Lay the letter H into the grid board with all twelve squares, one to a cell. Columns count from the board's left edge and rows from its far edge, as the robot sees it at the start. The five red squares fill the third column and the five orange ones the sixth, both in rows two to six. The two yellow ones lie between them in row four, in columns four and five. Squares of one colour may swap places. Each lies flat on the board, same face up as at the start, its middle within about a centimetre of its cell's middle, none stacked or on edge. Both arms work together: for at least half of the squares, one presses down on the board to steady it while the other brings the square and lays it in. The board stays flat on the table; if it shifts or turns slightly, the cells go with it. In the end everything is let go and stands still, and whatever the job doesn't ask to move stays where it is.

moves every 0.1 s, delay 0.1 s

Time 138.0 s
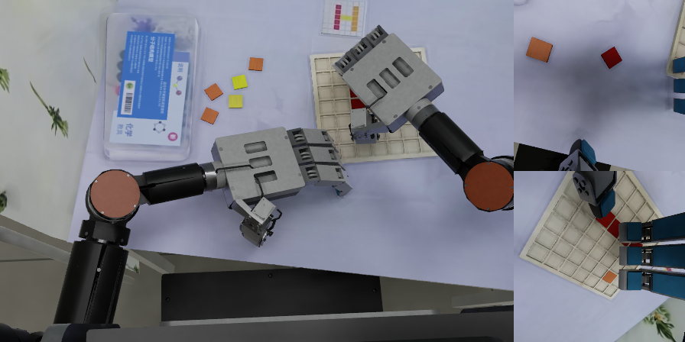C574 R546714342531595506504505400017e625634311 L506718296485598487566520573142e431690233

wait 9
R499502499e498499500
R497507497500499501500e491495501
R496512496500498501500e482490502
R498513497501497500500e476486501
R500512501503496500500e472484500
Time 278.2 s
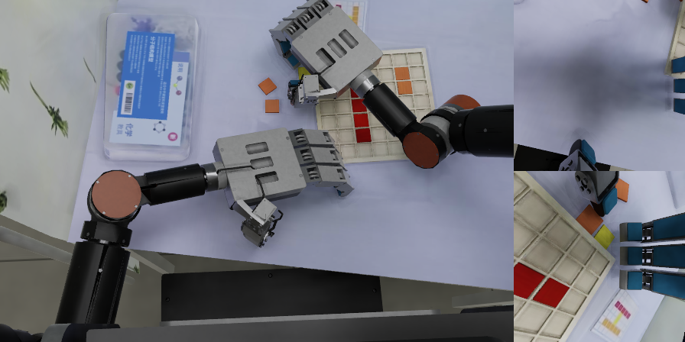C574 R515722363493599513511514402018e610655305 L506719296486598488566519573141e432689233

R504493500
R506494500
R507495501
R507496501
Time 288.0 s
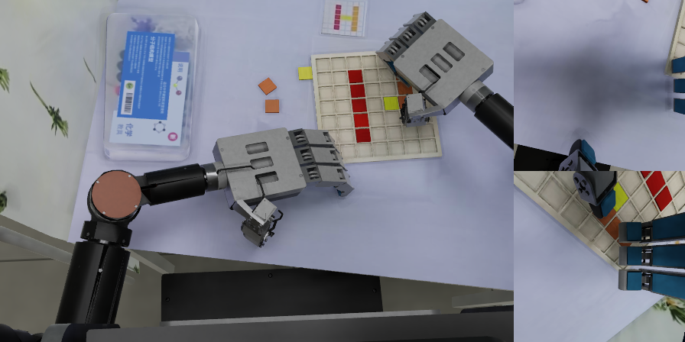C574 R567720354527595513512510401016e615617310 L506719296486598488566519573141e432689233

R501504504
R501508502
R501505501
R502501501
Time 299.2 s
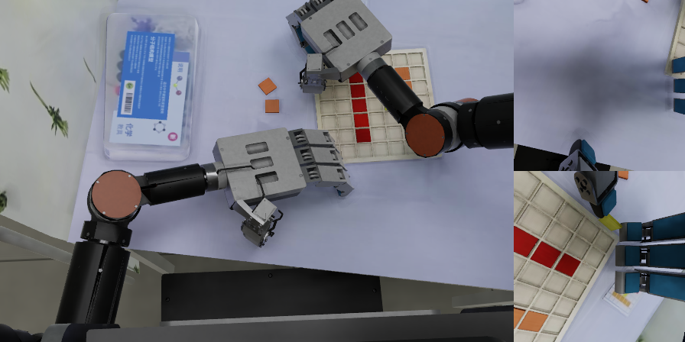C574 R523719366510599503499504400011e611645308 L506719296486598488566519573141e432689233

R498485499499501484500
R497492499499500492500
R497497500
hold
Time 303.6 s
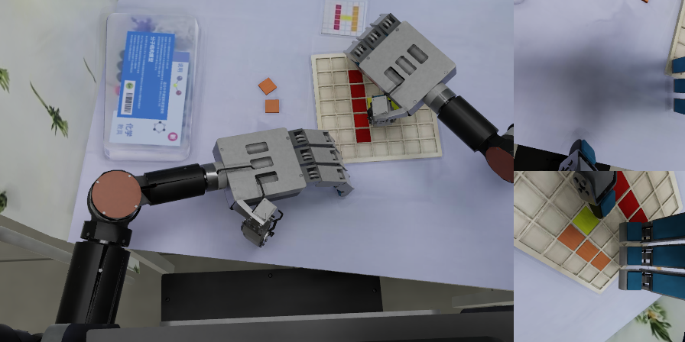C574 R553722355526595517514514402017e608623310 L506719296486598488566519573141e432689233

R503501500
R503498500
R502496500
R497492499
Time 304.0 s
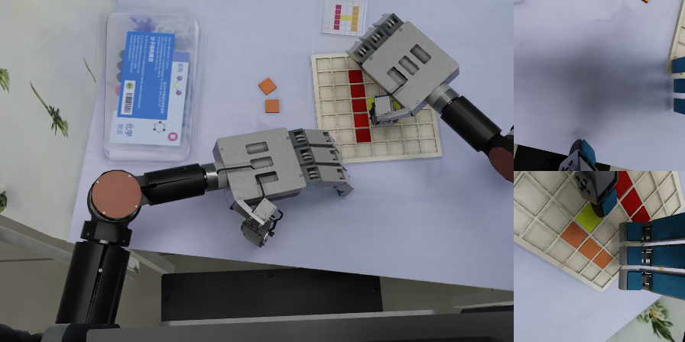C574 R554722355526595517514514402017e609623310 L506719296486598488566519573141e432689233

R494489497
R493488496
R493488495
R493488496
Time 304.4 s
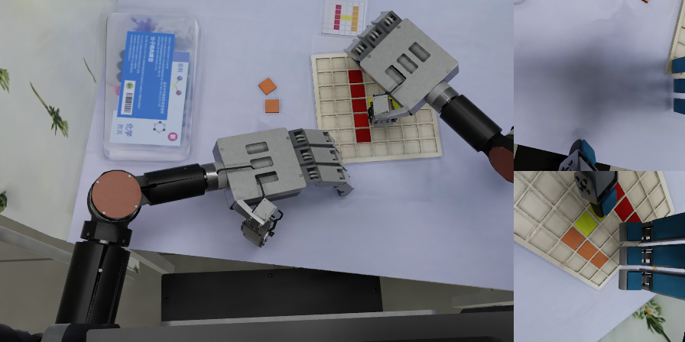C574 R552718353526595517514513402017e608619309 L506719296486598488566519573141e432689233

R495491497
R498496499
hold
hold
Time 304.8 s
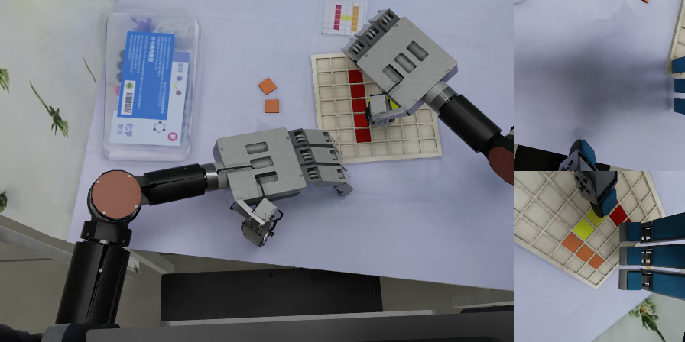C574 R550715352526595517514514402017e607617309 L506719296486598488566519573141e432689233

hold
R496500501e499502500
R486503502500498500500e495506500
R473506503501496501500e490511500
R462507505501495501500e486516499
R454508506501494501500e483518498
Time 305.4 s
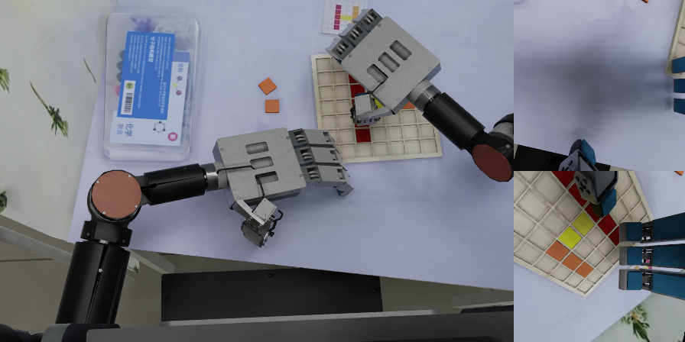C574 R539717354525595519519515403017e603621309 L506719296486598488566519573141e432689233

R449507507501495501500e480521496
R447505509501496501500e479522495
R448503510501497501500e479523493
R452501510e479522492
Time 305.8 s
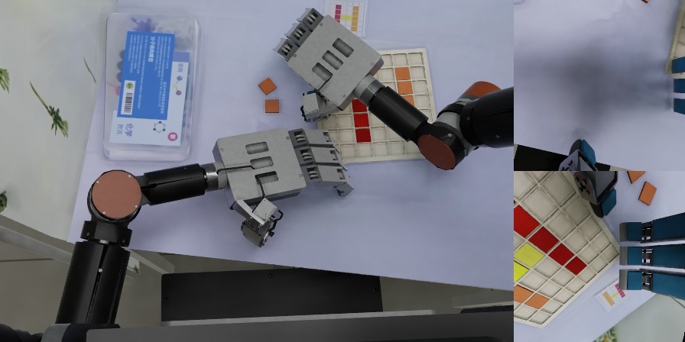C574 R517720357522595522525516405017e595630306 L506719296486598488566519573142e432689233

R458500510e480520491
R466500509499501501500e482519491
R474501509498502501500e484516491
R481501508498503501500e486513492
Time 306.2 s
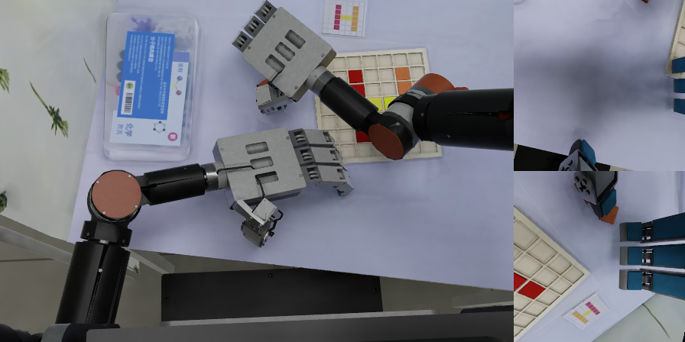C574 R501720361522595520523515404018e587638302 L506719296486598488566519573142e432689233

R488500506e490509494
R493501502499501500500e495505496
R498501501e498502499
hold
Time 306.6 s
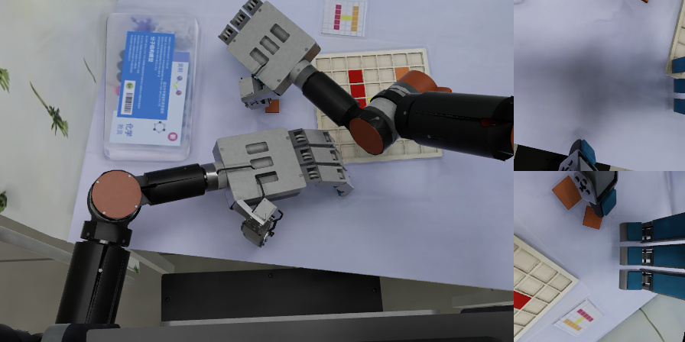C574 R498720362523596519521514403018e584641300 L506719296486598488566519573142e432689233

hold
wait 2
R501505503
R502510506
R502509503
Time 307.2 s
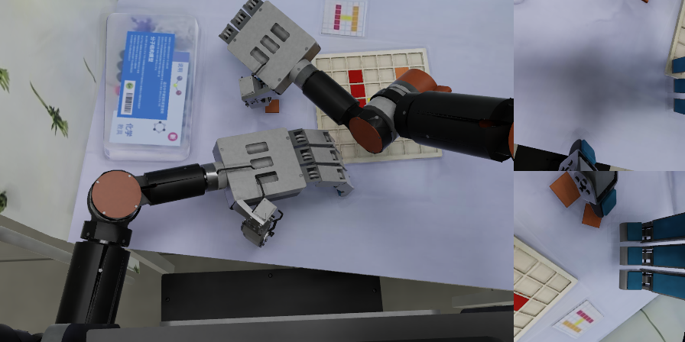C574 R498722363522596518521514403018e584642300 L506719296486598488566519573142e432689233

R501506500
R500503499
hold
R503500500
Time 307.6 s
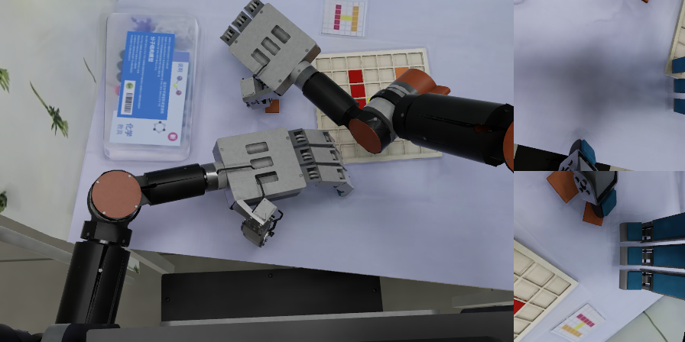C574 R498724364522596519521514403018e583645299 L506719296486598488566519573142e432689233

R506500501
R510500502500504500500
R513500502500508500500
R513501502500510500500e508507503
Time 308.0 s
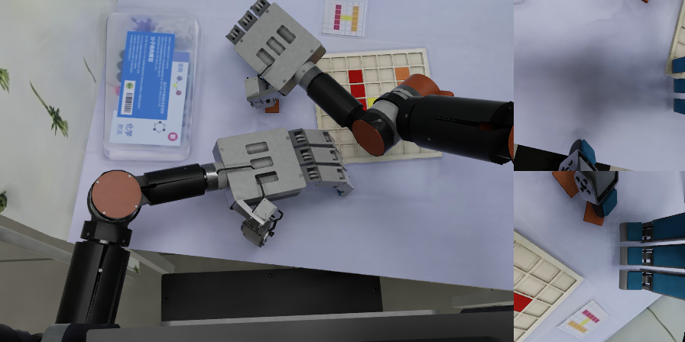C574 R502724364524596517515514402017e585645300 L506719296486598488566519573142e432689233

R513501502500511500500e507509501
R513501500498511502500
R513501500499510501500
R513501501500510500500
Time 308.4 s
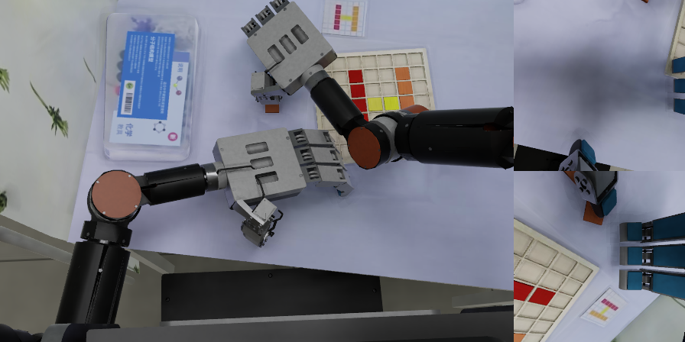C574 R508724366526596514501514401017e587647300 L506719296486598488566519573142e432689233

R512501501500510500500
R512501500499510500500
R512501500499510500500
R512501501500510500500
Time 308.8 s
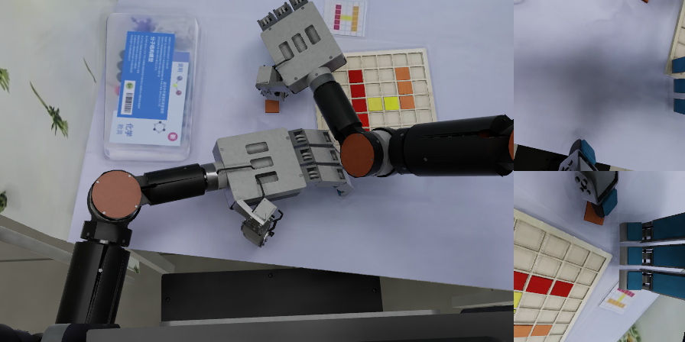C574 R514724367528596509483514402017e587649299 L506719296486598488566519573142e432689233

R512501500500507500500e504508499
R512500500500504500500e509506503
R511501501
R505501500
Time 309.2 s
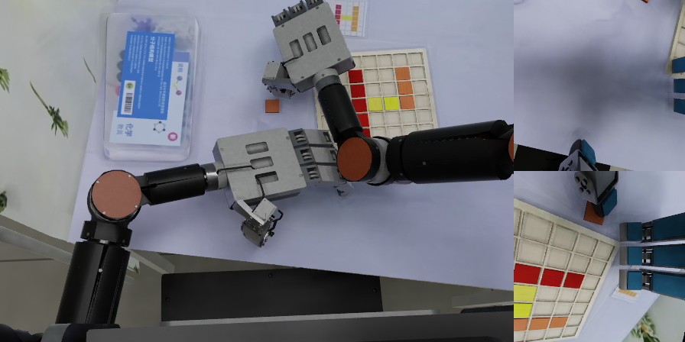C574 R519724367529596507476514404017e588651299 L506719296486598488566519573142e432689233

R502500500
R500497500
R500494501
R497495501500496504500
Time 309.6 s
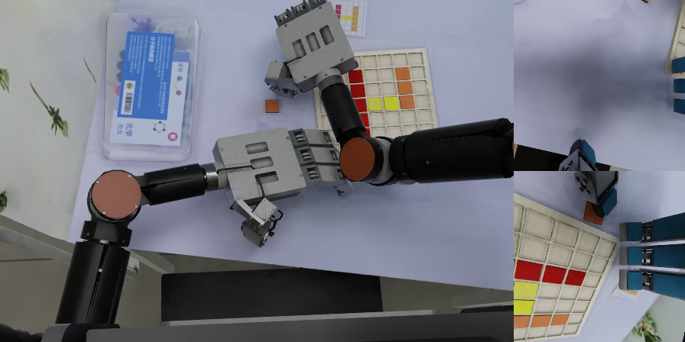C574 R519723367529596507476514404017e589651300 L506719296486598488566519573142e432689233

R494497500501492507500
R496498500501493505500
R496499500501493505500
R496499501501493506500e515503504
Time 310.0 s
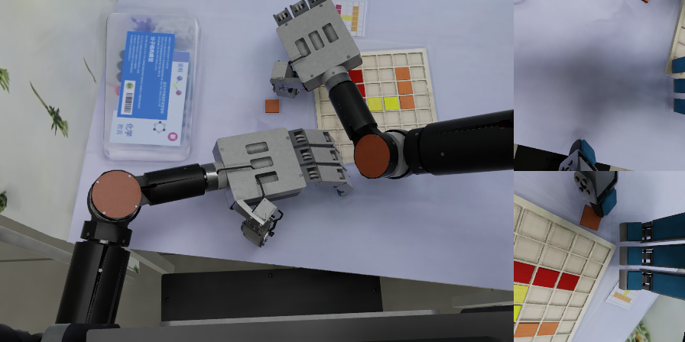C574 R517722366519598509484512402017e594649302 L506719296486598488566519573142e432689233

R498499501501494505500e514504503
R498500500500495504500
R497500500500495503500
R497499501501495503500
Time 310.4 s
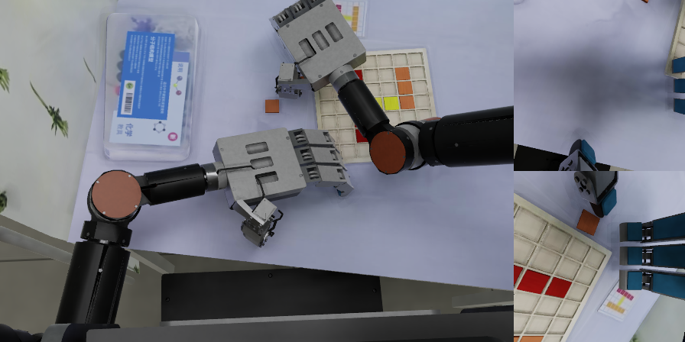C574 R514721366509599511494512401018e598650304 L506719296486598488566519573142e432689233

R498499501501496503500
R498499500501496503500
R498500500501496502500
R499500501500497502500
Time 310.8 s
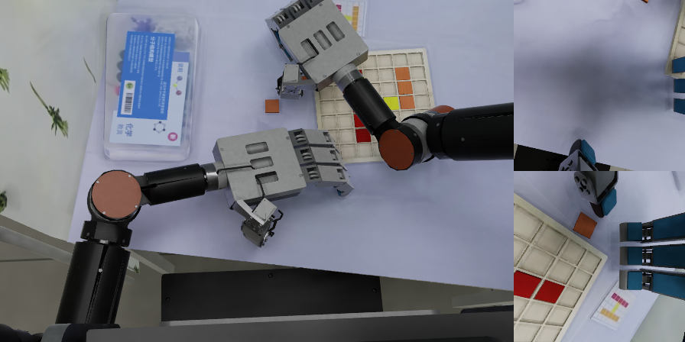C574 R513721366504599513500513401018e600649304 L506719296486598488566519573142e432689233

hold
R499499501501498501500
R498499500501497502500
R499500500500497502500
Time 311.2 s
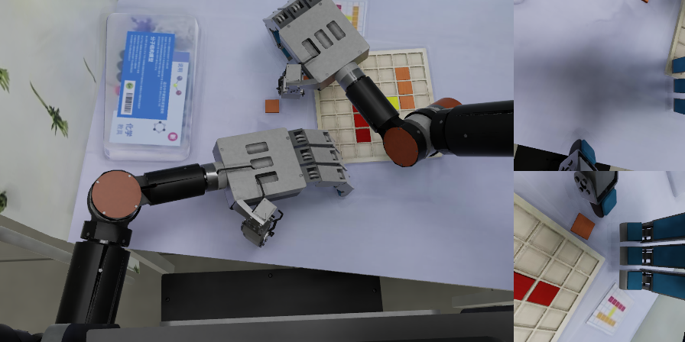C574 R512721366501599513503513401018e600649305 L506719296486598488566519573142e432689233

R499500500500497502500
R499499501501498502500e504504500
R498500501500498502500e504505499
R498501500500497502500
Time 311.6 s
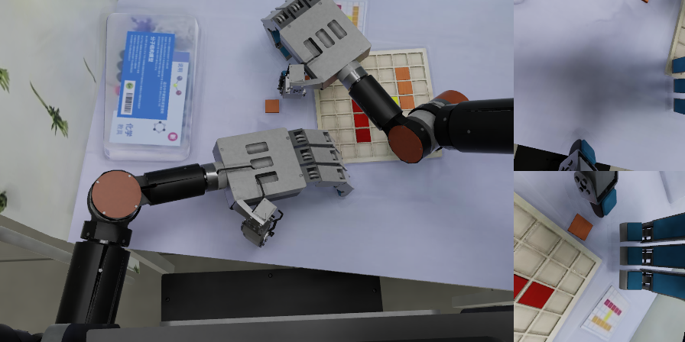C574 R511720366497599513507514401018e601650305 L506719296486598488566519573142e432689233

R499500500501497502500
R499500500500498502500
hold
hold
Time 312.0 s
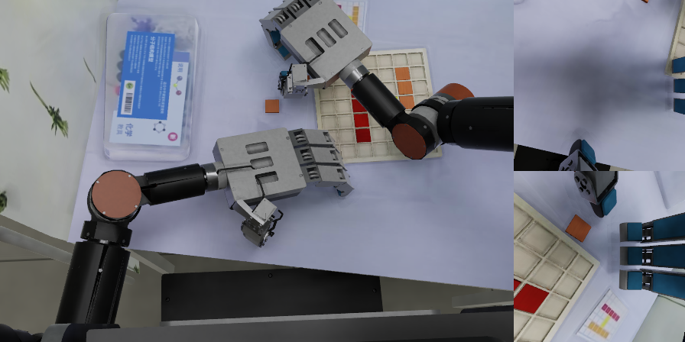C574 R511720366493599513510514401018e602651305 L506719296486598488566519573142e432689233

hold
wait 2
R501506499
R503511498
R503509498
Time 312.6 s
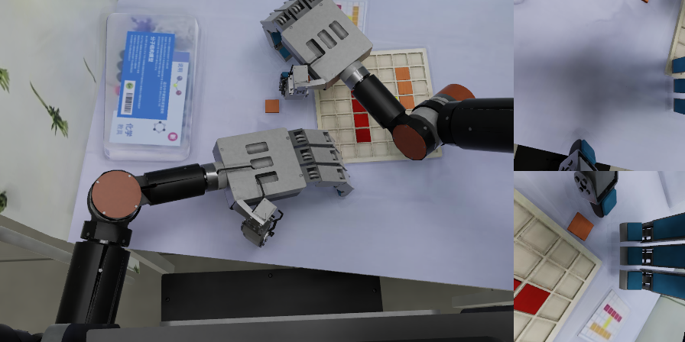C574 R511722366494599513510514401018e602652304 L506719296486598488566519573142e432689233

R501506500
R500504500
R505502500
R510500500
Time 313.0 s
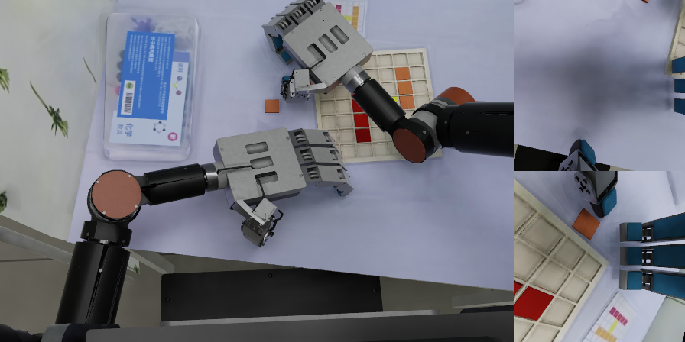C574 R512725366493599513510514401017e602653303 L506719296486598488566519573142e432689233

R509500500
R505500501
R502499501
R501498500
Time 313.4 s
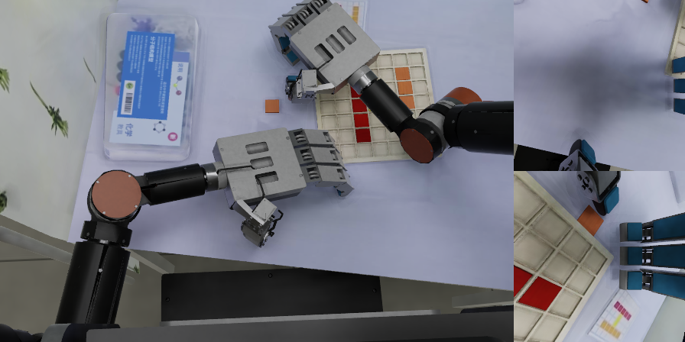C574 R515724366493599513510514401018e604653304 L506719296486598488566519573142e432689233

R501495500
R501493501
R502492501
R503492501
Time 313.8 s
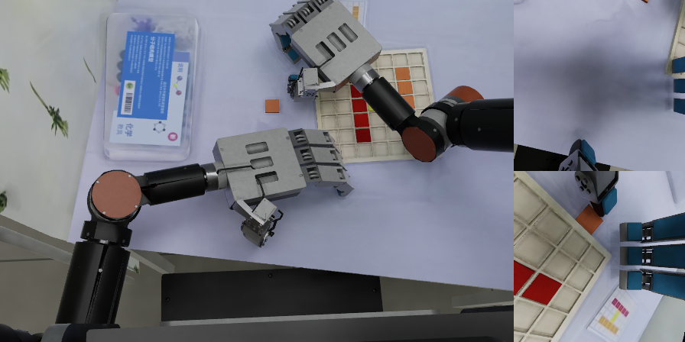C574 R515722366494599513510514401018e605651305 L506719296486598488566519573142e432689233

R505493501
R506494501
R506495501
R506496501
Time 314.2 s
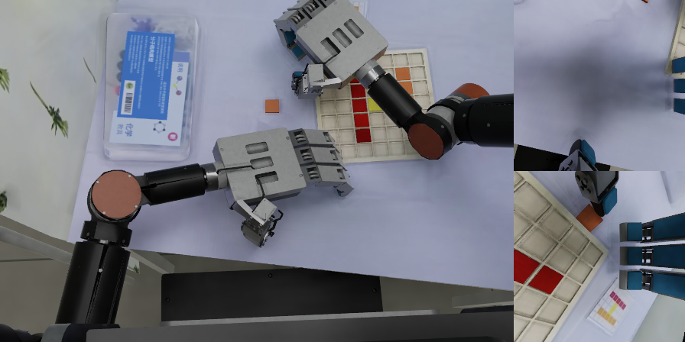C574 R517720366493599513510514401018e608649307 L506719296486598488566519573142e432689233

R507497501
R507497500
R506498500
R505499501
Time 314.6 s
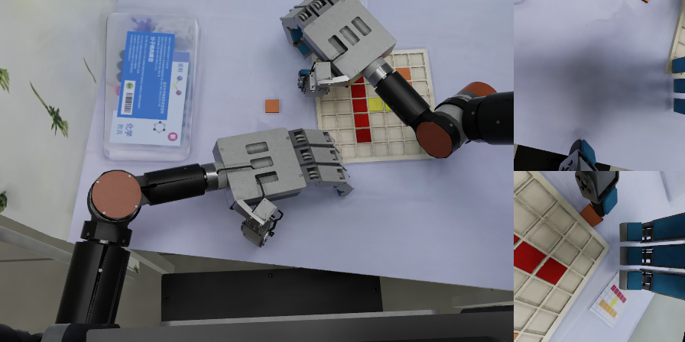C574 R520718366493599513510514401018e611647307 L506719296486598488566519573142e432689233

R503500501
hold
R500499500
R500497500
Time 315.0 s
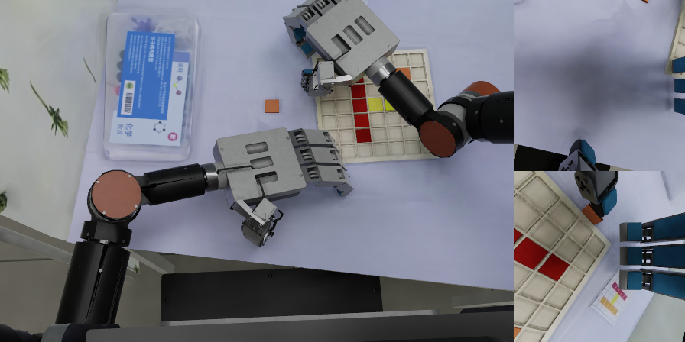C574 R521718366494599513510514401018e611647308 L506719296486598488566519573142e432689233

R500496500
R500495500
R501497498499501500512
R502500496498502499512
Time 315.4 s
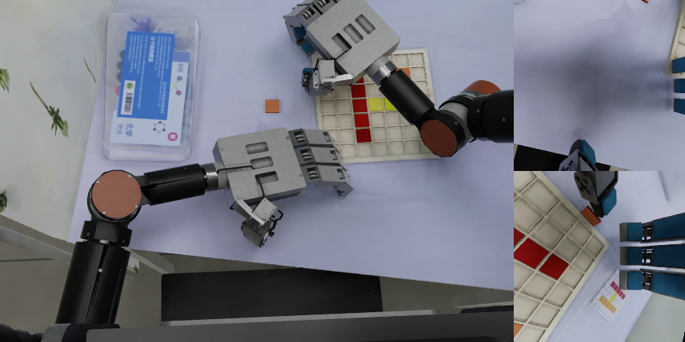C574 R521717366494599513510513401020e612646308 L506719296486598488566519573142e432689233

R501501496497503499505
R501500496497503499500
R501500496498502499500
R500500497
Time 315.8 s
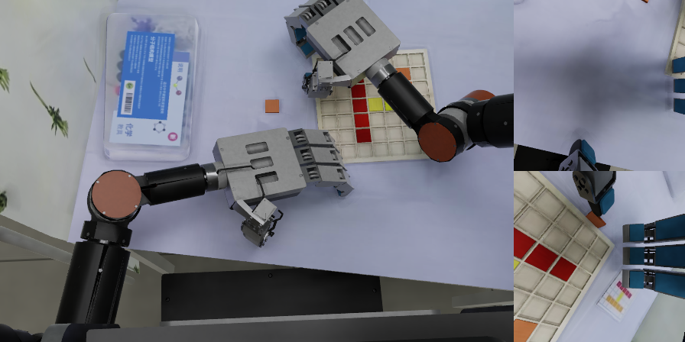C574 R522717364496600509505509401027e613645308 L506719296486598487566519573142e432689233

R500500497499502499500
R501500497498502499500
R500499497498501500500
R501499498499501499500
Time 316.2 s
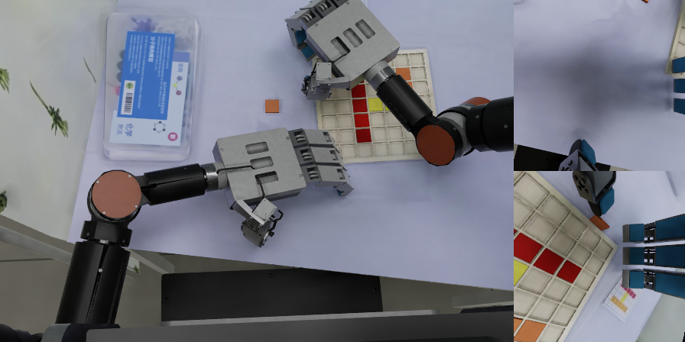C574 R522717363498600507503507400027e613645309 L506719296486598487566519573142e432689233

R500500498499501499500
R500500498499502500500
R500500498
R500500497498501499500
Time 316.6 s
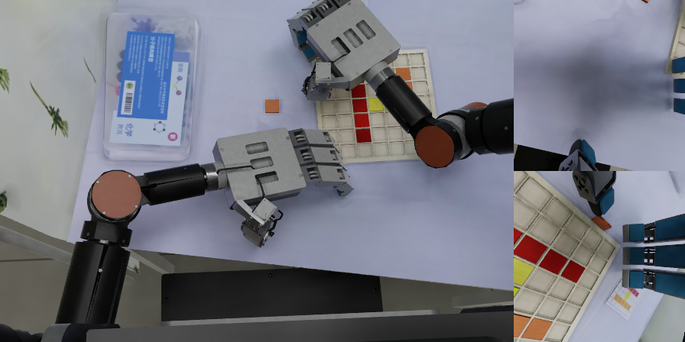C574 R522717362499600506501506400027e613645309 L506719296486598487566519573142e432689233

R500500497
R500499498499501500500
hold
R500498500
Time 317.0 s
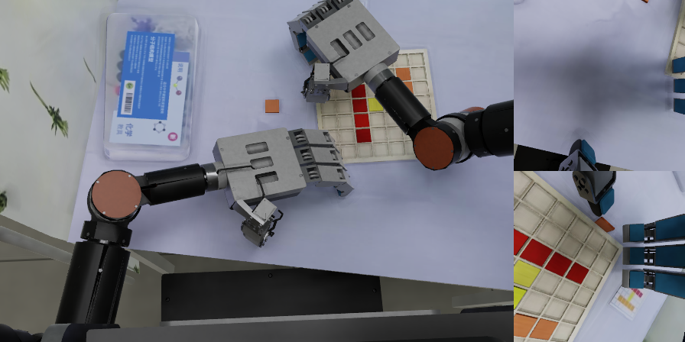C574 R523718361500600504500504400027e613644309 L506719296486598487566519573142e432689233

R500497500
hold
hold
hold
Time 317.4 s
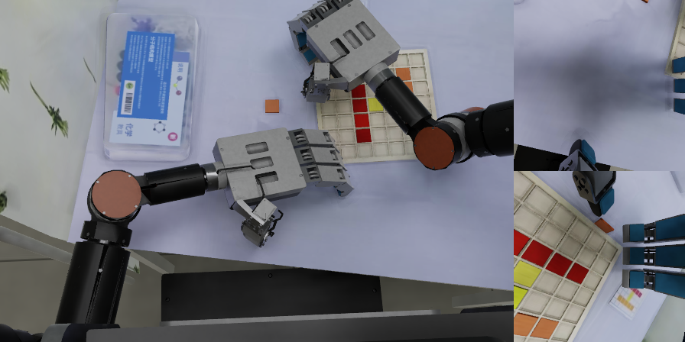C574 R523717361500600504500504400027e613644309 L506719296486598487566519573142e432689233

hold
R500506500500501500500
R499511501
R499510500
R500508499
R500508499
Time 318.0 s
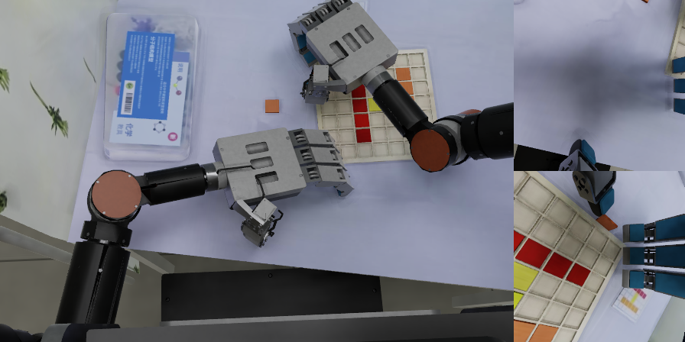C574 R523720361500600504499504400027e612646308 L506719296486598487566519573142e432689233

R499505500500501500493
R499503500500501500493
R499501499500500500486
R500500499500500500489
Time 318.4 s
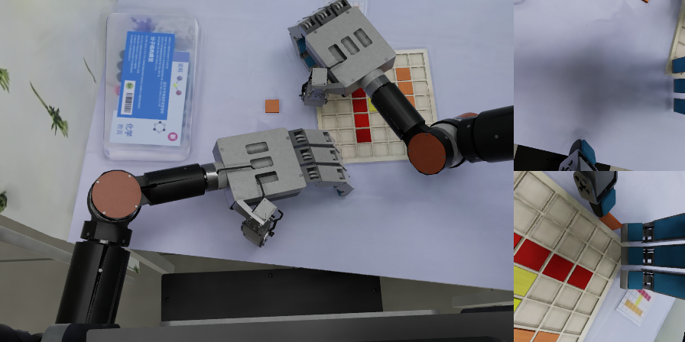C574 R523722361500600504498504400017e611648307 L506719296486598487566519573142e432689233

hold
hold
hold
hold
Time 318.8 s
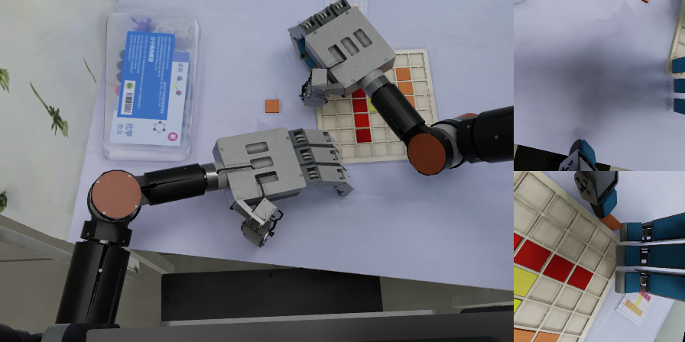C574 R522722361500600504498504400012e611648307 L506719296486598487566519573142e432689233

R500499500
R500495500
R500491500
R500488501499500493500
R500486501499500486500
R498488500500500491500
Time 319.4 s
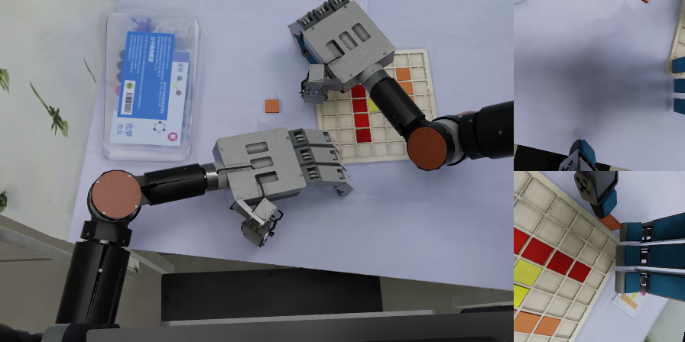C574 R523718361512599503498504400012e610643309 L506719296486598487566519573142e432689233

R498489499499500491500
R499487499499501486500
R497488500500500490500
R497495499
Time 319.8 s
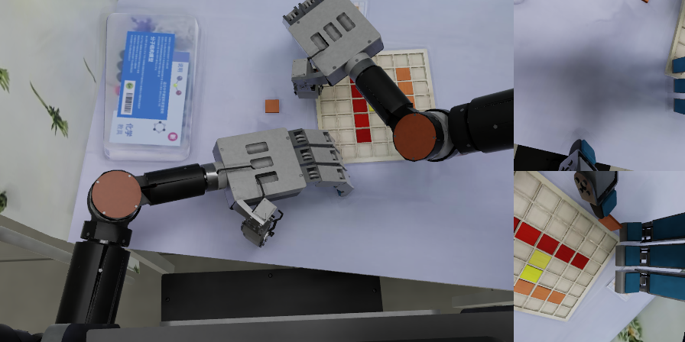C574 R523714361526596503498504400012e606636310 L506719296486598487566519573142e432689233

hold
hold
hold
R501500498e501498500
R505500493501499500500e502493501
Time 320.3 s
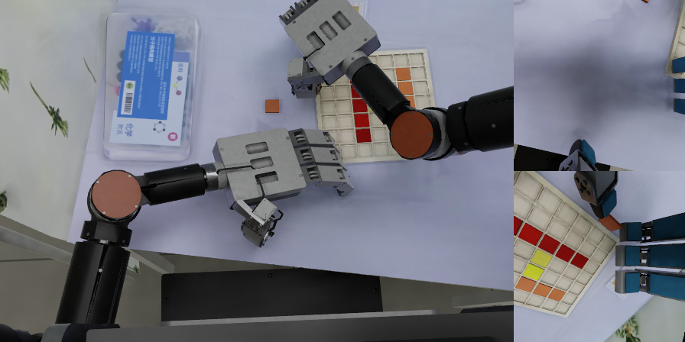C574 R523713361528596503498504400012e605634310 L506719296486598487566519573142e432689233

R512502487502497500500e504487501
R521505482503496499500e506483502
R532507479502497499500e507480501
R542509477501497498500e508478501
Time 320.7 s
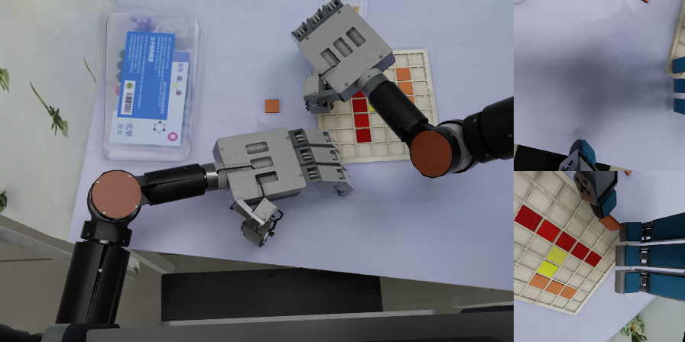C574 R531715353527596507503506400012e607628310 L506719296486598487566519573142e432689233

R553510479501498497500e509477500
R559508481500500497500e510478499
R559504484499501497500e510480498
R554502487498502498500e509483498
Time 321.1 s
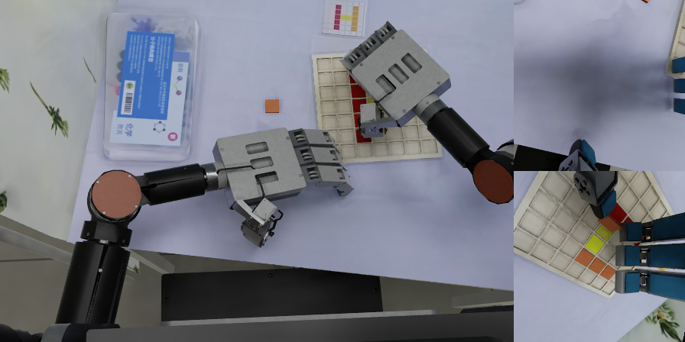C574 R556718345529595507504506400012e611619310 L506719296486598487566519573142e432689233

R543500491499503498500e507487498
R526499495e504493499
R510499499e502497500
R502500500
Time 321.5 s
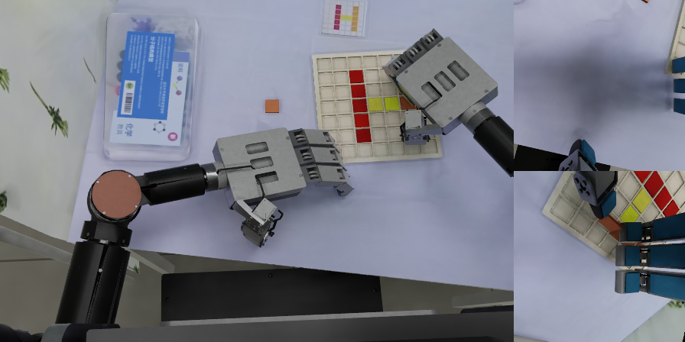C574 R568718343531595505501505400012e613615310 L506719296486598487566519573142e432689233

hold
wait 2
R500506500
R500512500500499500500
R499510499
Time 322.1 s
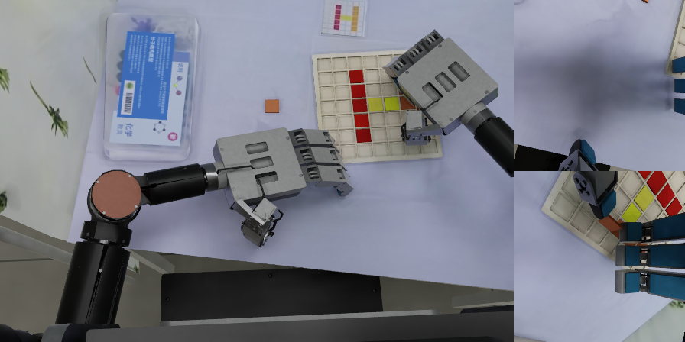C574 R568720343531595505501505400012e613616310 L506719296486598487566519573142e432689233

R500505500
R500503500
R500502500
hold
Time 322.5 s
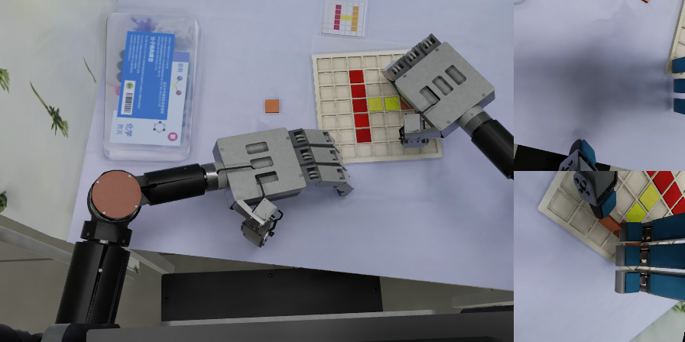C574 R568722343531595505502505400012e613618310 L506719296486598487566519573142e432689233

R500500500500500500522
R500500500500500500522
R500499500500500500509
hold
